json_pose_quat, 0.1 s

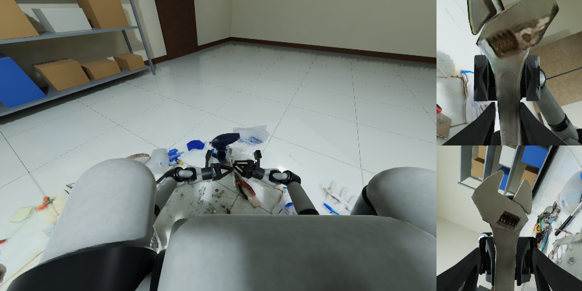R 465 -21 220, 29 94 20, 37 9 -93, 49. L 439 6 213, 19 -98 0, -37 -7 93, 23. Base. Camera 64 60 759, 70 0 -71, 1 -100 0
{"right": {"position": [0.465, -0.021, 0.220], "rotation": [0.737, -0.632, -0.010, -0.241], "gripper": 0.049}, "left": {"position": [0.439, 0.006, 0.213], "rotation": [0.679, 0.702, -0.069, 0.202], "gripper": 0.023}, "base": [0.000, 0.000, 0.000]}

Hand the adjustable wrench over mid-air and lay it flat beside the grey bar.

{"right": {"position": [0.467, -0.018, 0.222], "rotation": [0.737, -0.631, -0.011, -0.243]}, "left": {"position": [0.439, 0.006, 0.212], "gripper": 0.000}}
